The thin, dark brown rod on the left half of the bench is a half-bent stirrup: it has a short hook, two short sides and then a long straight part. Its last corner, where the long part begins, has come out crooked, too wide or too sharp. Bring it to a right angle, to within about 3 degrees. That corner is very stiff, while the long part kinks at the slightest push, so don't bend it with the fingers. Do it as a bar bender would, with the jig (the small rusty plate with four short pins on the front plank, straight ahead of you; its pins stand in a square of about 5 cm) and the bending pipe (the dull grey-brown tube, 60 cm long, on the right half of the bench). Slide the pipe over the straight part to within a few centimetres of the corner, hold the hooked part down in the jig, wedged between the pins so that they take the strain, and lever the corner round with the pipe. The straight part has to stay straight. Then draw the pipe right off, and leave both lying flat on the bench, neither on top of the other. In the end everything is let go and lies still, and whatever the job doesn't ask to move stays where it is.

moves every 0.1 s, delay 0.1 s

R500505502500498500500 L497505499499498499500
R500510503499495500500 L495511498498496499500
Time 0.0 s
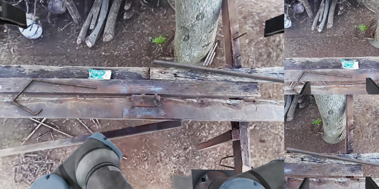C568 R581589323503588547600498498087 L423586329499588548600502500088

R501515505499493499500 L492516497498494498500
R501519506499491499500 L490520497497493498500
R501521507499490499500 L489521497497493498500
R501522508499490499500 L488522496497492498500
R501519507499491499500 L490519497497493499500
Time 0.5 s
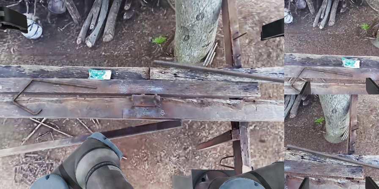C568 R581593325500589546600497506087 L421590328498589546600500505088

R501519507499491499494 L489519497497493499493
R501519506499491499494 L489520497497493498493
R501520507499491499494 L489521497497493498493
R501521507498490499490 L489522496497492498490
R501521507498490499500 L489522496497492498500
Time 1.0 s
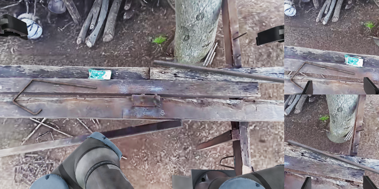C568 R582599327496589545599496515081 L418596327496590543599498513082

R501522507498490500500 L488522496497492498500
R501519506499491500500 L490519497497493498500
R501519506499491500500 L490519497497493498500
R501519507499491499500 L490520497497493498500
R501520507499491499500 L489521497497493498500
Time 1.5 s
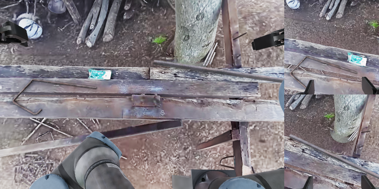C568 R582605329492590543597496525077 L415602326495592539598497520078

R501521507499490499500 L488522496497492498500
R501522507499490499500 L488522496497492498500
R501522507499490499500 L488522496497492498500
R501519506499491499500 L490519497497493498500
R501519506499491499500 L490519497497493498495
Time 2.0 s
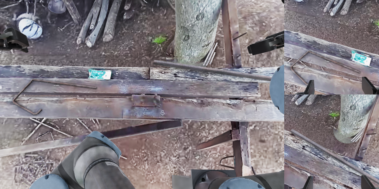C568 R582611331489590541594496535077 L412609325494593536596496528078

R501519506499491499500 L490520497497493498495
R501520507499490500500 L489521496497492498495
R501521507498490500500 L489522496497492498490
R501522507498490500500 L488522496497492498500
R501522507498490499500 L488522496497492498500
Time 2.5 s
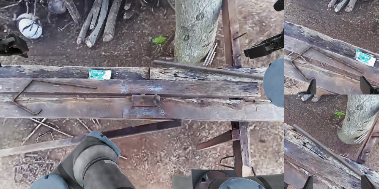C568 R582616333486591539590496544077 L409615324493594533593494535073

R501519506499491499500 L490519497497493499500
R501519506499491499494 L490519497497493499500
R501519506499491499494 L490520497497493499500
R502520507499491499494 L489521496497493498500
R502521507499490499490 L489522496497492498500
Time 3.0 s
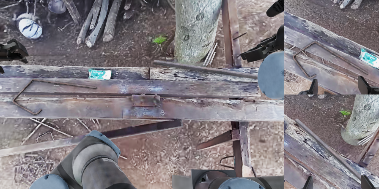C568 R583622334483592536585495553075 L406621323492595529590494542068

R502522507499490499500 L488522496497492498500
R501522507499490499500 L488522496497492498500
R501519506499491500500 L490519497497493498500
R501519506499491500500 L490519497497493498500
R501519506499491500500 L490520496497493498500
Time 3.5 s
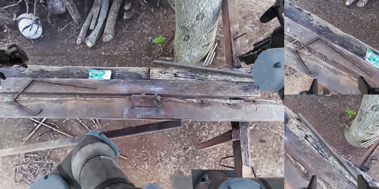C568 R583628337480592533579495561067 L403627322492596525587494550068

R501520506499491499500 L490521496497493498500
R501521507499490499500 L489522496497492498500
R501521507498490499500 L489522496497492498500
R501522507498490499500 L488522496497492498500
R501519506499491499500 L490519497497493498500
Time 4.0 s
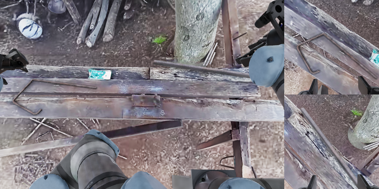C568 R583634338478593530573496569067 L400633321493597522582494556068

R501518506499491499500 L490519497497493498494
R501518507499491499500 L490520496497493498494
R502520507499491499500 L489521496497493498494
R502521507499490499500 L489522496497492498490
R502521507499490500500 L489522496497492498500
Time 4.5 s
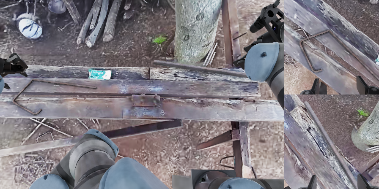C568 R584640340476593526566496575067 L397639320493598518578494562062

R501521508499490500500 L489522496497492498500
R501517507499491500500 L490519496497493499500
R501517507499491499494 L490519496497493499500
R501518507499491499494 L490519496497493499500
R501519507499490499494 L489521496497493498500
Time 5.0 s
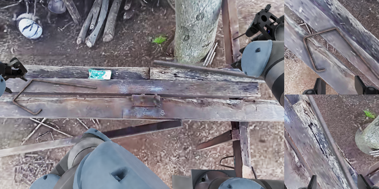C568 R584646342474594522558497582067 L394645319494599515573494568058

R501520507499490499490 L489522496497492498500
R502520508499490499500 L489522496497492498500
R502521508499490499500 L489522496497492498500
R502518507499491500500 L490519497497493498500
R501518507499491500500 L490519497497493498500
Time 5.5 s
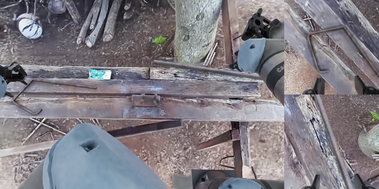C568 R584652344473594518549497587057 L391652318495599511567495574058

R501518507499491500500 L490520497497493498500
R501519507499491499500 L489521496497492498500
R501520507499490499500 L489522496497492498500
R502520507499490499500 L489521496497492498500
R502519507499491499500 L490520496497493498500
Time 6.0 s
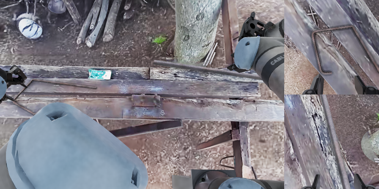C568 R584658346472595514540498591057 L388658317496600508561496579058

R502518507499491499500 L490519496497493499500
R501513506500494500500 L493514497498495499500
R501512505500494500500 L493513497498495499493
R501511505500495500500 L494512498498496499493
R501511505500494500500 L494512498498496499493
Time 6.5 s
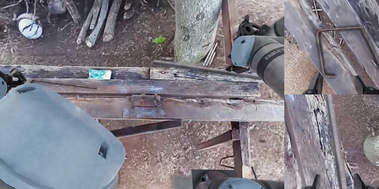C568 R585663347471595511533499595057 L385663316498600505556498583058

R501511505499495499500 L494512498498496499490
R501510504499495499500 L494511498499496499500
R501510504499495499500 L494511498499496499500
R501509503500496499500 L495510498499496499500
R500508503500496500500 L495509498499497499500
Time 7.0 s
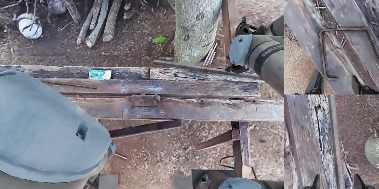C568 R585666349471595509528499596057 L384666315499600503553498585048

R500507503500496500500 L496508498499497499500
R500507503500497500500 L496507498
R500506503500497500500 L496506499499498500500
R500505503 L497506499
R501505503500497500500 L497505499499498500500
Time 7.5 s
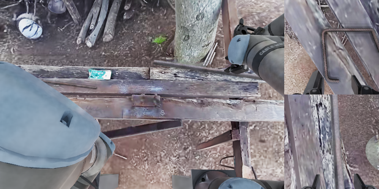C568 R585668349471595508524500597057 L382668315499600502550499586048

R501504503 L497505499
R501504502 L498504499
R501504502 L498504499499498500500
R500504502500498500500 L498504499
R500503502 L498504499
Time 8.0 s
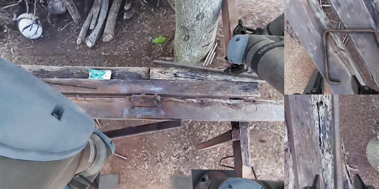C568 R585670350471595507522500598057 L382670315499600501549499587048

R500503502 L498504499499498499500
R500503502500498500500 L498504499
R500503502 L498504499
R500504502500498500500 L497504499
R500504502 L497503500500498500500
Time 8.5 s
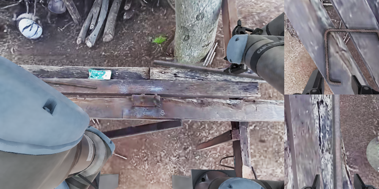C568 R585671350471595506520500598057 L381671314500600500548500588048

R500503502 L497502500
R500502502 L498501500
hold
hold
hold
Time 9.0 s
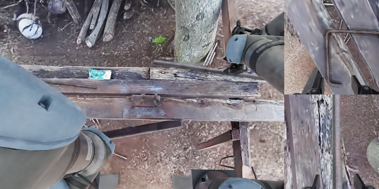C568 R585671350471595506519500598057 L381672314500600500546500589048

hold
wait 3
R501504500499500500487 L499506499500501500492
R501508500499500499487 L498512497500501500492
R501512500499500499487 L497517496500501500492
R501515500 L496520495
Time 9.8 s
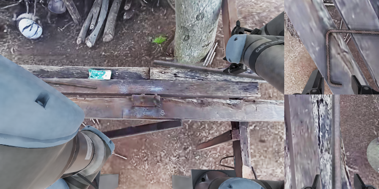C568 R585672351471595506519500598051 L381673314500600500546500589045

R501516500 L496522495
R501518500500500500490 L496523494499500500489
R501518500500500500490 L496523494499500500489
R501518500500500500490 L496523494499500500489
R501518500 L496524494
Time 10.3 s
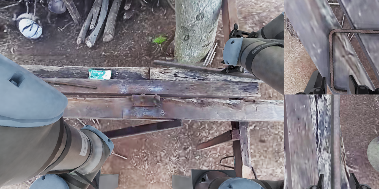C568 R586677351471596506519500598040 L379679312500600500547500588035

R501518500 L496523494
R501519499 L497523495
R500520499 L498522497
R500516499 L499518498
R500514499 L499515499
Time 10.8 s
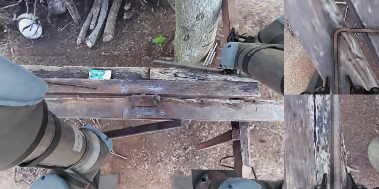C568 R586682351471596506519500598034 L378686311500600500547500588029

R500513499 L500512499
R500510499 L500509499
R500509498 L500507500
R500506498 L500505500
R500504498 L500503500
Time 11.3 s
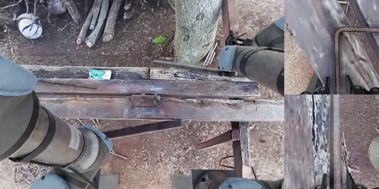C568 R586685352471596506519500598034 L378690311500600500547500588029

R500503498500500500466 L500502500500501500472
R500502499500500500466 L500501500500501500472
R500501499500500500466 L500501500500501500472
hold
R500500500500500500479 L500500500500500500485
